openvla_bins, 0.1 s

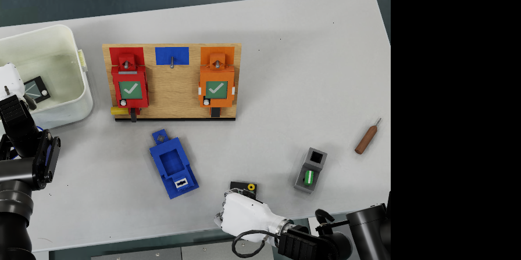R 96 186 1080, 0 35 93, -99 -11 4, 75, tips -69 104 178, -72 195 188, -67 123 143, -86 121 132, -107 126 124. L -391 -98 1167, 15 -4 99, -54 -84 5, 66, tips 29 99 190, 31 196 198, 40 128 150, 61 130 141, 81 136 135. Camera 1117, 0 -35 -94

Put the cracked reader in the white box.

128 128 128 128 128 128 226 128 128 128 128 128 128 128 128 128 128 128 128 128 128 128 128 128 128 128 128 128 203 128 128 128 128 128 128 128 128 128 128 128 128 128 128 128
